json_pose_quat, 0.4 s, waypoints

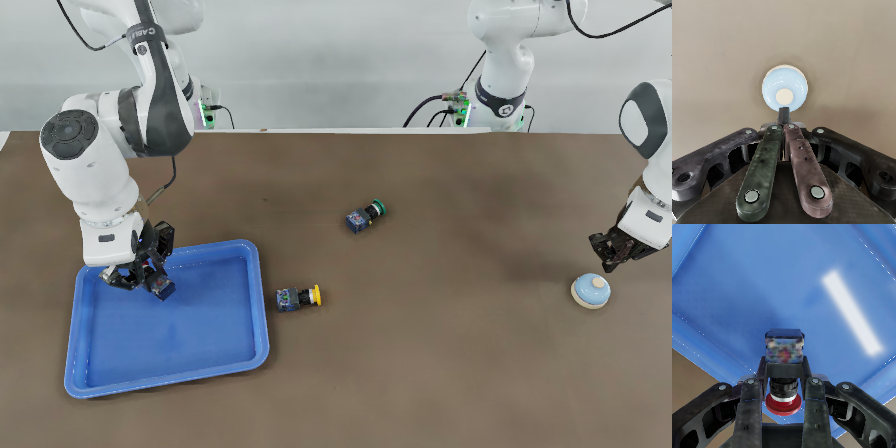R 574 -322 77, 0 4 -100, 79 -61 -2, 32. L 559 471 93, -1 -1 -100, 6 -100 1, 0. Camera 1040 -18 874, -59 1 -81, 1 100 1
{"right": {"position": [0.574, -0.322, 0.077], "rotation": [0.015, -0.898, -0.440, -0.009], "gripper": 0.032}, "left": {"position": [0.559, 0.471, 0.093], "rotation": [0.004, 1.000, 0.029, -0.005], "gripper": 0.000}}

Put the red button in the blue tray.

{"right": {"position": [0.592, -0.326, 0.045], "rotation": [0.002, -0.873, -0.487, 0.002], "gripper": 0.000}}
